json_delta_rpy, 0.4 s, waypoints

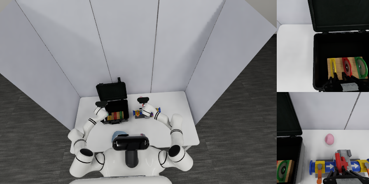R 492 -96 174, 50 4 -87, 7 -100 0, 14. L 455 242 149, 37 4 -93, 10 -100 0, 19. Camera -125 -44 1376, 56 -1 -83, -4 -100 -2

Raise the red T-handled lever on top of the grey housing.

{"right": {"position": {"x": 2.8, "y": -21.0, "z": 12.0}, "rotation": {"roll": 0.0, "pitch": -0.3, "yaw": -0.2}, "grip": 0.15}, "left": {"position": {"x": -0.1, "y": 0.1, "z": -0.2}, "rotation": {"roll": 0.0, "pitch": 0.0, "yaw": -0.1}, "grip": 0.32}}
